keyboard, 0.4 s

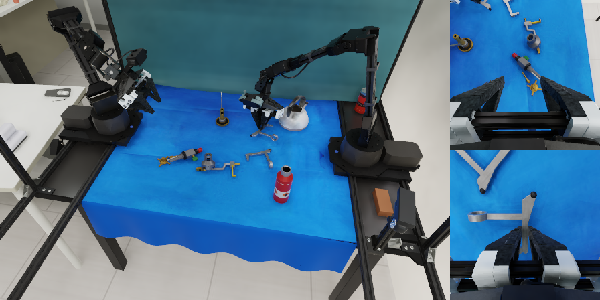R 136 747 891, -8 95 -29, -81 11 57, 9. L -232 560 783, 70 70 -13, -19 1 -98, 55. Camera 792, -1 70 71, 100 1 0

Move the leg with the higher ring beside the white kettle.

R> f10 x9
